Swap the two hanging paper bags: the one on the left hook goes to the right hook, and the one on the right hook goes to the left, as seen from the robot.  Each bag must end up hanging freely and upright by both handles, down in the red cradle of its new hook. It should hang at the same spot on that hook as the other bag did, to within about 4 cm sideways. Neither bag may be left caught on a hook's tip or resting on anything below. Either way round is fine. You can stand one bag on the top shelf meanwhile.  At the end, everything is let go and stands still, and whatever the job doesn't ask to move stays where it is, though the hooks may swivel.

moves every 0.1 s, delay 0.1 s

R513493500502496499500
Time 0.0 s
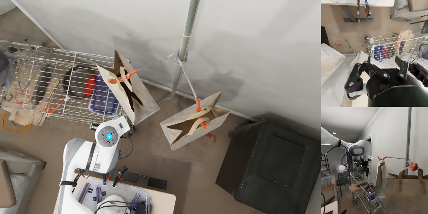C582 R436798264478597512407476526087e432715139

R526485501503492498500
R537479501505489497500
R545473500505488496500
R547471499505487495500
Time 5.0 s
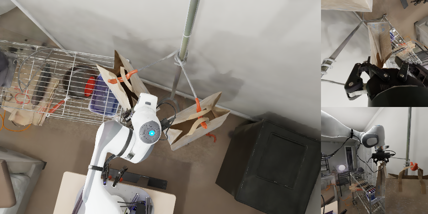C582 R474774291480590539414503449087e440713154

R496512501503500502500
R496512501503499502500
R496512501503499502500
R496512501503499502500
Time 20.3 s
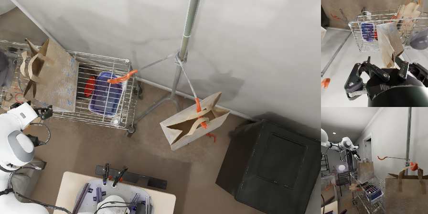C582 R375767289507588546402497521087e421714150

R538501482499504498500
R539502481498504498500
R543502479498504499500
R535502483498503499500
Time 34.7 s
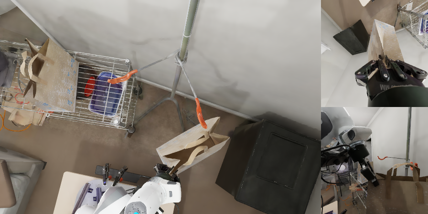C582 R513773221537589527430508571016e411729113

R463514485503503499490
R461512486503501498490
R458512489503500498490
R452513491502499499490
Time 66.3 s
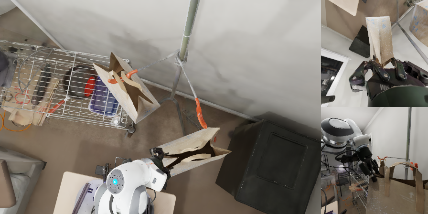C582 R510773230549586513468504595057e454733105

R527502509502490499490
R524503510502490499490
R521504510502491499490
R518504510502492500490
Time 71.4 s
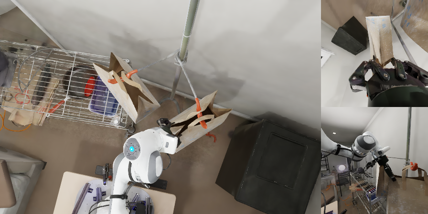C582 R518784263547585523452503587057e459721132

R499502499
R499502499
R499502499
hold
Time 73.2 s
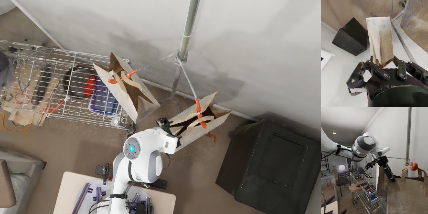C582 R517785263547586522453503588077e459721132

R501497500500499499507
R501497500
R501497500
R501497500
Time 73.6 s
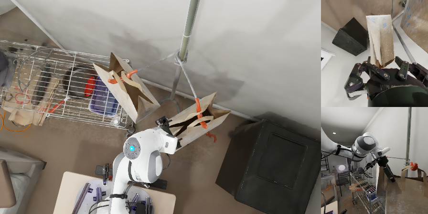C582 R517785263547586522453503588087e459721132

R501497500
R501498501
R501498501
R501498501
R493484497
R485470493
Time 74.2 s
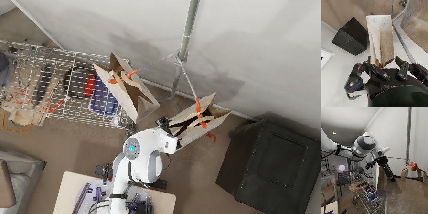C582 R517784263547585522452503588087e459721132

R478459488
R474454484
R472454482
R472455482499501503500
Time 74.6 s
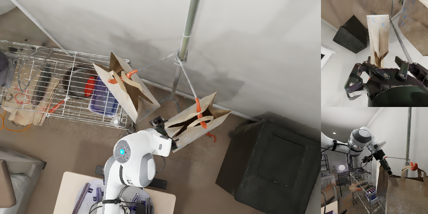C582 R512772262549584524452503588087e457721128

R480471486499501503500
R488486490498501503500
R494499493498501503500
R497504495497501503500
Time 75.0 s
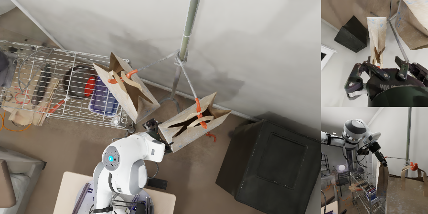C582 R507762259549584525452502587087e457723125

R497505495498501503500
R497505496498501503500
R498503497
R499502498
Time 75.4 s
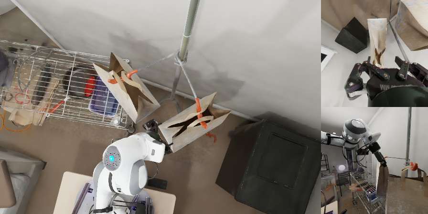C582 R506763258548585524452502588087e457723125

hold
hold
hold
hold
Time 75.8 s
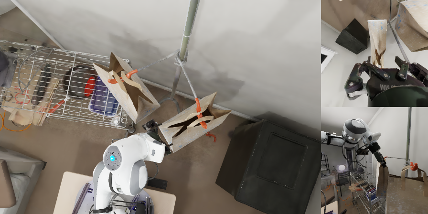C582 R506763257547585523452503588087e457723125

hold
hold
hold
hold
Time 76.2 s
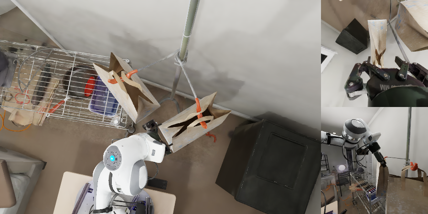C582 R506763257547585523452503588087e457723125

hold
hold
hold
hold
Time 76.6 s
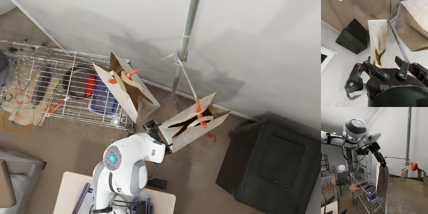C582 R506763257547585523452503588087e457723125

hold
hold
hold
hold
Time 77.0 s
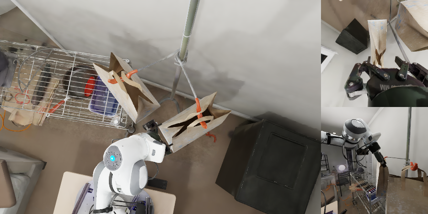C582 R506763257547585523452503588087e457723125

done
